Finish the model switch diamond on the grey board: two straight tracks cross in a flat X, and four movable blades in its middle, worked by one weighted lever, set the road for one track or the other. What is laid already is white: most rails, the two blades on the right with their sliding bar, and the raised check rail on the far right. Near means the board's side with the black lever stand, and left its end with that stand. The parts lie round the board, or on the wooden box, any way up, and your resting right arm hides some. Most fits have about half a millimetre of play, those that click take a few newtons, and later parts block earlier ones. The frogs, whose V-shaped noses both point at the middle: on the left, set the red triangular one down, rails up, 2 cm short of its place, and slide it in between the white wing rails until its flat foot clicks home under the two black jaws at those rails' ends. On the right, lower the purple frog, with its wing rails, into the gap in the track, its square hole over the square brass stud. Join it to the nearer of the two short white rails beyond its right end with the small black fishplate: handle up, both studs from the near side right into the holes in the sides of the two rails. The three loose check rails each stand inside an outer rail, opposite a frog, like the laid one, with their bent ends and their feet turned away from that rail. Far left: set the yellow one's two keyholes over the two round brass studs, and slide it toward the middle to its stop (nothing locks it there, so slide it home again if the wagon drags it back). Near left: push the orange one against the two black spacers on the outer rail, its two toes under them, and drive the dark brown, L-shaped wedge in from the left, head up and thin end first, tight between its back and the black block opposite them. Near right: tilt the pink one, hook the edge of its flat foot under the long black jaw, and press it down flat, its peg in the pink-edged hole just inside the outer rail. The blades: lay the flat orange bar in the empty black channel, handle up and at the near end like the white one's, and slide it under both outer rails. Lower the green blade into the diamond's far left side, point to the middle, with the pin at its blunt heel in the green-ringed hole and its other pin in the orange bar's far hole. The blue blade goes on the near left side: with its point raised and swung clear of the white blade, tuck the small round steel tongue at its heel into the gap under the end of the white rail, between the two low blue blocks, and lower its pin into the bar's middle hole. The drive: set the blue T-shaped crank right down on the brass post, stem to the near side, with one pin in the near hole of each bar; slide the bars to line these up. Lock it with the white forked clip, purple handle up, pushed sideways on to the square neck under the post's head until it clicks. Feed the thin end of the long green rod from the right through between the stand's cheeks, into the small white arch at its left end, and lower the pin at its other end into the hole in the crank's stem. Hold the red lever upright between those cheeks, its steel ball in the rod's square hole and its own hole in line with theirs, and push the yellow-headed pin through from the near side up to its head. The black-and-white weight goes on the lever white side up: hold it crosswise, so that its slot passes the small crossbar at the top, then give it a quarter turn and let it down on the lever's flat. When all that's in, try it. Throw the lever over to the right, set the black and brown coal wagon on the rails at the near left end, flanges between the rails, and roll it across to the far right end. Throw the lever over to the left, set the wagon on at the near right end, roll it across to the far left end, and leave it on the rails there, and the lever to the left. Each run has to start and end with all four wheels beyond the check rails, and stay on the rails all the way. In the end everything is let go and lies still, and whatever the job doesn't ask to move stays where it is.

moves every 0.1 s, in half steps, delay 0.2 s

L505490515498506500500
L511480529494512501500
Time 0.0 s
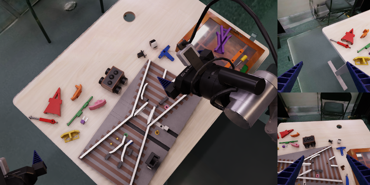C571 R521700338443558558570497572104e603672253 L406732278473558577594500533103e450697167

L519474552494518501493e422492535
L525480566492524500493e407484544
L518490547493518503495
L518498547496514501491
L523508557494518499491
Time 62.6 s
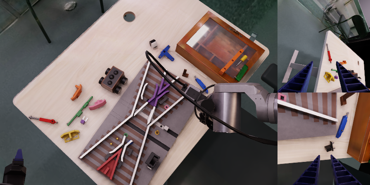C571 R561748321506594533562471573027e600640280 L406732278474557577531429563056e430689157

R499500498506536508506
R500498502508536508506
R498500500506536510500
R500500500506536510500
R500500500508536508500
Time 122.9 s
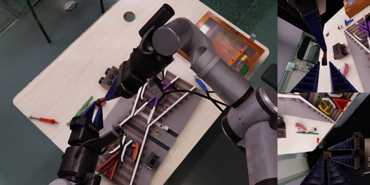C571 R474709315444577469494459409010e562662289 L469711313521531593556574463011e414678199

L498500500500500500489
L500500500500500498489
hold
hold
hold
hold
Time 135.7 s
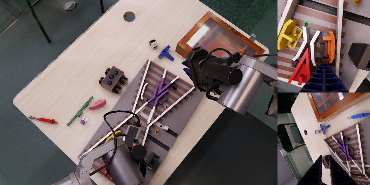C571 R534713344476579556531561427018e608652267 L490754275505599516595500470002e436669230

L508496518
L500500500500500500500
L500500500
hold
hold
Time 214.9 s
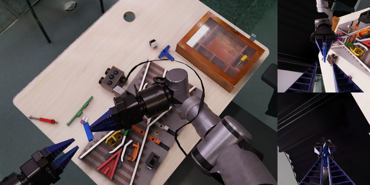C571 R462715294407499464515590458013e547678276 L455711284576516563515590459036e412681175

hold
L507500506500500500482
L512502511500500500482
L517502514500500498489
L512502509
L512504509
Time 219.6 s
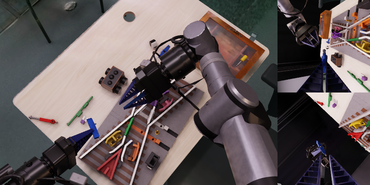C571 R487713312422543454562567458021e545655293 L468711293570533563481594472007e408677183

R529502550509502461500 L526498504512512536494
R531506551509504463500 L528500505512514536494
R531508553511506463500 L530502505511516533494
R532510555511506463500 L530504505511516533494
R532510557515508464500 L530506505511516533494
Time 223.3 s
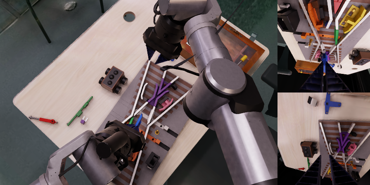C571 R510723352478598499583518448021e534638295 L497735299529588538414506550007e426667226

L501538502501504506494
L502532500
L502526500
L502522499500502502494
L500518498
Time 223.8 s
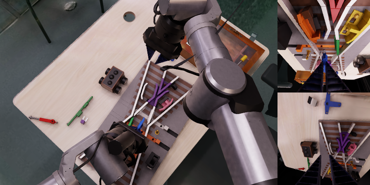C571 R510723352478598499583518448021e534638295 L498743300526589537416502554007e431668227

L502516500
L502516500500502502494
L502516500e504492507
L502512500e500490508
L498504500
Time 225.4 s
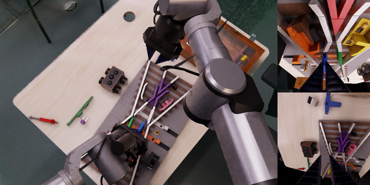C571 R510723352478598499583518448021e534638295 L498751300525590536417500557007e434669228

L502506499
L502504499e501492506
L502504499e500490508
L500502502
L496504501
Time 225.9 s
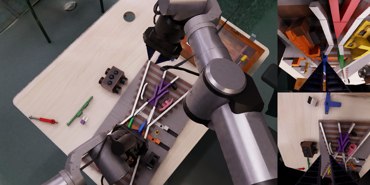C571 R510723352478598499583518448021e534638295 L499752300526590536418501557007e434669229

L498504501
L498506500
L499506498
L500500500
hold
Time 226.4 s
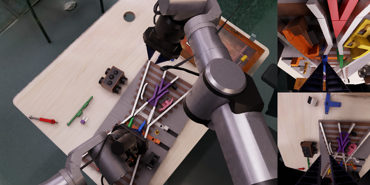C571 R510723352478598499583518448021e534638295 L499753300526590536418501557007e434668229

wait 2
L499502498
L497502495
L495502495500504500500
L495502495
L493502494
L493502494500502500500
L493502494498502501500
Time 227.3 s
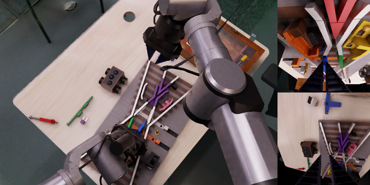C571 R510723352478598499583518448021e534638295 L498753300526590536419501558007e434668229

L495502495498502501500
L495502495
L493502494500502500500
L495502497
Le497492503
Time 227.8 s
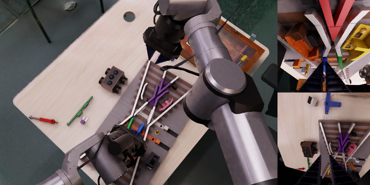C571 R510723352478598499583518448021e534638295 L497753299526590535420500560007e433667229

L501502496500508500500
L501502496500514500500
L501502496498514500500
L499502496498514501500
L499502496498516501500
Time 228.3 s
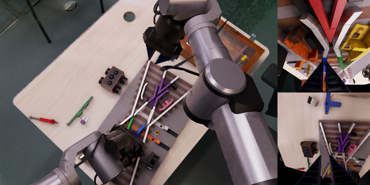C571 R510723352478598499583518448021e534638295 L498753298529590532425501566007e432666230

L501502496500516502500
L500502498500508500500
hold
L498502500498500501500
L498502500495498503500
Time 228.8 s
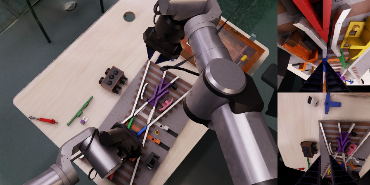C571 R510723352478598499583518448021e534638295 L498753297531591528432501574007e432664231

L498504500495498505500
L498504500495500505500
L498502500495500505500
L498502500494500507500
L500504500494500507500
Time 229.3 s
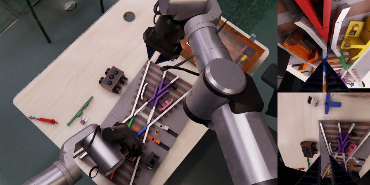C571 R510723352478598499583518448021e534638295 L498754297528593525432501573007e435663233

L500504500497500505500
L498504500
L499506498
L497508497
L500500500
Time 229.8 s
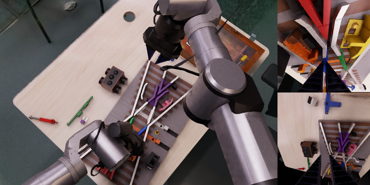C571 R510723352478598499583518448021e534639295 L498754298525594523432500573007e437662234

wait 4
R504506499500500498500e494500499
R510520500501500494500e500508498
R515538499500502490500e513522499
R523556499502504484500e525534500
R532566504507504481500e529538499
R531566509510504482500e536544496
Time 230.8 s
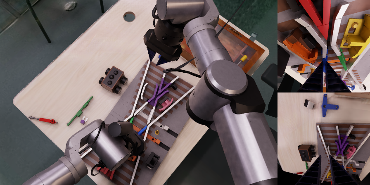C571 R513729353485599501583513446021e535642295 L498754298525594523432500573007e438662234

R530566513514506483500e556552497
R532560520520508484500e583558497
R538550540531510483500e616562497
R532536557541510485500e650560501
R525526559545510490500e675558500
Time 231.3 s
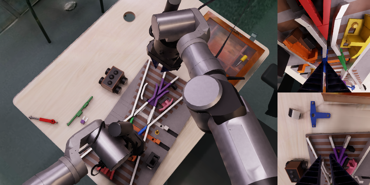C571 R517743355495599510580510441021e534652291 L498754298525594523432500573007e438662234

R516510545544508496500e695550503
R506494526540508505500e711544503
R497486520541508510500e722548499
R499484506538504511500e731552495
R500484500537502511500e736552494
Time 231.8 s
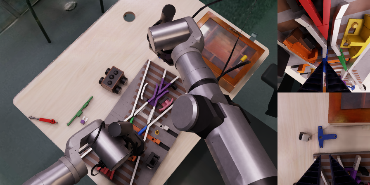C571 R520746368501595530576519438021e533658289 L498754298525594523432500573007e438662234

R500484500537502511500e736552494
R503486486533500510500e736552494
R503488478529498509500e736552494
R503488478529498509500e736552494
R505490479529498509500e736552494
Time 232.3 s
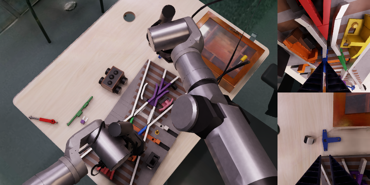C571 R519745370501594534575522437021e534657289 L498754297525594523432500573007e438662234

R505490479529498509500e736552494
R505490479529498509500e738552495
R505490479529500509500e738552495
R505490479529500509500e737552497
R505490479529500509500e737552497
R505490479529500509500e737552497
R505490479529500509500e737552497
R505490479529500509500e737552497
R505490479529500509500e737552497
R505490479529500509500e737552497
R505490479529500509500e737552497
R505490479529500509500e737552497
R505490479529500509500e737552497
R505490479529500509500e737552497
R505490479529500509500e737552497
R505490479529500509500e737552497
R505490479529500509500e737552497
R505490479529500509500e738552495
R505490479529500509500e737552497
R505490479529500509500e737552497
R505490479529500509500e737552497
R501500502500500500500e501496502
R503496505e508484510
R504492507499502498500e516470518
R506488510e526454529
R503486505e528448527
R500484500e533442526
R497480495e545426533
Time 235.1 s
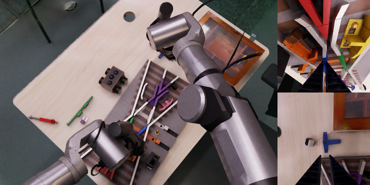C571 R520743372503594534575520437021e535653291 L498754297525594523432500573007e438662234

R493480494501500502500e557412538
R495488488501502504500e584384553
R490490489500502508500e608374565
R482494488502502511500e615386562
R483494492502502511500e621398560
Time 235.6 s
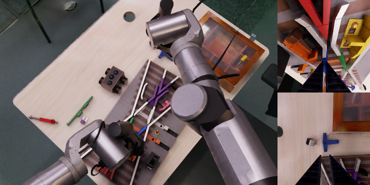C571 R521740371505594533576518437021e530652290 L498754297525594523432500573007e438662234

R483494494504502509500e624414556
R499494498505500503500e625420554
R500494498e625420554
R500494498e625418554
R499496498e625420554
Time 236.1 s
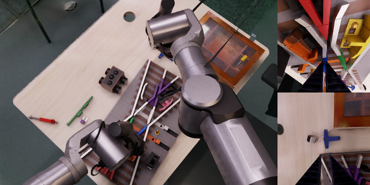C571 R519740371502595532575520436021e529649291 L498754297525594523432500573007e438662234

R499496496e623420552
R499496496e623420552
R501496496e623420552
R501496496e623420552
R501496496e623420552
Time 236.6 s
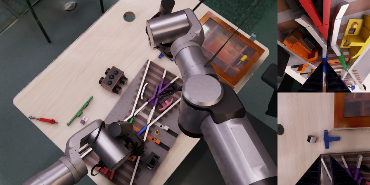C571 R519740371502595532575520436021e531648291 L498754297525594523432500573007e438662234

R501496496e623420552
R501496496e623420552
R501496496e623420552
R501496496e623420552
R501496496e623420552
R501496496e623420552
R501496496e623420552
R501496496e623420552
R501496496e623420552
R501496496e623420552
R501496496e623420552
R501496496e623420552
R501496496e623420552
R501496496e623420552
R499502506500500500510
R498504510500500500510
R500510508499498498506
R497510503504498501500
R499506504
R504504501
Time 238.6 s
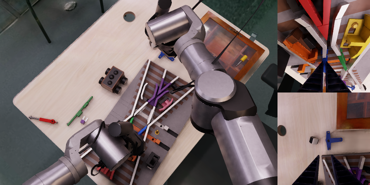C571 R518740373501594534574522437030e536649293 L498754297525594523432500573007e438662234

R502504499
R502504499
R502504499
hold
hold
hold
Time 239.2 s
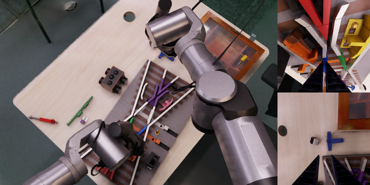C571 R518740373501594534574522437030e536649293 L498754297525594523432500573007e438662234

R483500494500496502500
R465500490500490502500
R460500488499490504500
R461498491499490504500
R483500494503496503500
R497502495505500503500
R521514489508498502500e596502512
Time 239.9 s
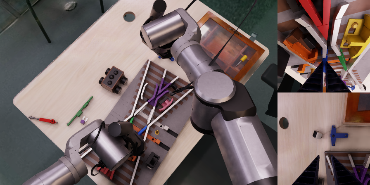C571 R511740371496594534577525441030e540650293 L498754297525594523432500573007e438662234

R520518486509502504500
R520518486507500504500
R511514488507500504500
R510508492508502502500
R512508493
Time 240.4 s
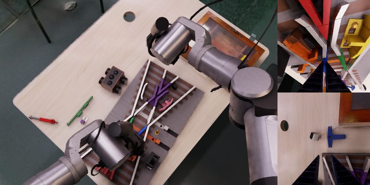C571 R516743370494591541574531441030e558650295 L498754297525594523432500573007e438662234

R510508494504500501500
R511506496505502503500
R512508493505502503500
R510506494
R503504497
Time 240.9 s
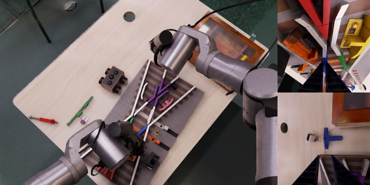C571 R519745368494589546573536441030e564650295 L498754297525594523432500573007e438662234

hold
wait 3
R501506506502500499500
R500512510
R498518508502500499500
R498518508
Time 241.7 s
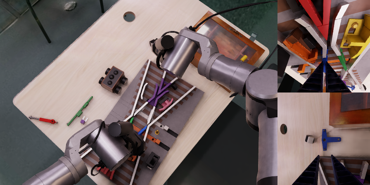C571 R520747369494588547573536442030e564651294 L498754297525594523432500573007e438662234

R499512504502500499500
R501512506
R499516506502500499500
R499518506
R501516506502500499500
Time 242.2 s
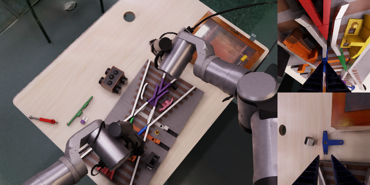C571 R519750371495587549573537443030e560654294 L498754297525594523432500573007e438662234

R501514506
R501514504
R501514504
R501510504
R500504502
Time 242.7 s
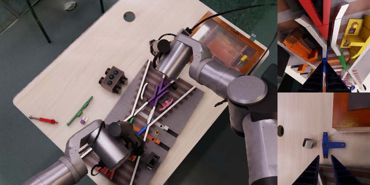C571 R519754373496586550574537444030e557656293 L498754297525594523432500573007e438662234

R498502501
R496502501500502502469
R496500499500502502469
R496498499500500502482
R498500500500500500489
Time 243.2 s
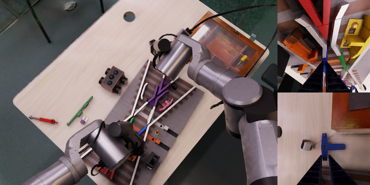C571 R519755373496586550573537443012e555657292 L498754297525594523432500573007e438662234

R501500502500500500489
R500500500500500500489
hold
hold
hold
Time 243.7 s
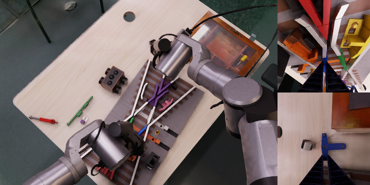C571 R519755373495586550573537443012e555657292 L498754297525594523432500573007e438662234

hold
L500500500500500498515
L500500500500500498515
L501498502502500500510
L503496503
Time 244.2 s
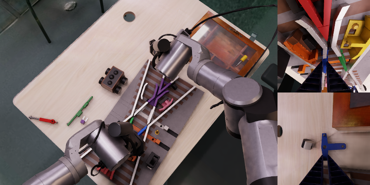C571 R519755373495586550573537443012e555657292 L497754297525594522432501573020e437662234

L503498503
hold
hold
R500478500 L497480495
R500456500 L492460492
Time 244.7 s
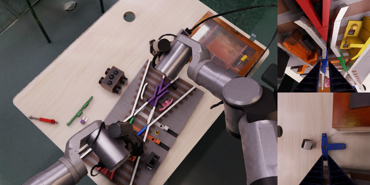C571 R519755373495586550573537443012e557656293 L498754297525594523432500573021e436661234

R484430496504490501490 L483434492500504498500
R467416490506482501490 L484418490503506497500
R455424489510472502490 L481416491509516490500
R448436492512464503490 L484420490512528484500
R447444488514460501490 L473428492514530483505
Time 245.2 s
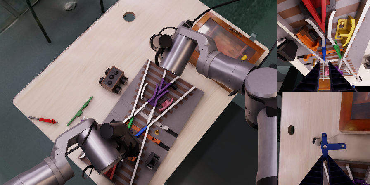C571 R516739372490584553579539452012e566648295 L495738294530593523437501578021e426655232

R446444487516462504490 L474430490514528483505
R441448480516464504490 L470438487516526483506
R442450478516464504490 L470440489518526484500
R439452471517464506490 L464448485518526484506
R443454470519464507490 L462448487518524484505
